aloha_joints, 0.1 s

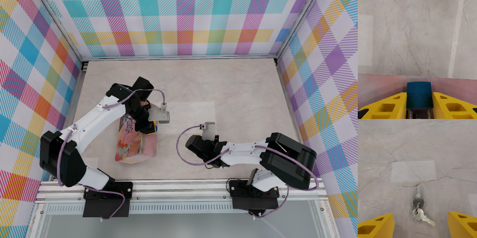R joints 62 86 29 -5 41 52, 229 -117 43, 74 -2 -67, -2 -100 1, 50. L joints -31 87 73 -66 16 53, 230 112 161, -2 -32 -95, -100 -8 5, 24. Camera -121 -3 913, 45 1 -89, -1 -100 -1
[-0.540, 1.526, 1.270, -1.158, 0.281, 0.919, 0.25, 1.079, 1.500, 0.502, -0.095, 0.719, 0.900, 0.53]

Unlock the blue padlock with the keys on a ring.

[-0.414, 1.427, 1.223, -1.137, 0.465, 1.077, 0.00, 1.086, 1.504, 0.519, -0.110, 0.758, 0.924, 0.53]
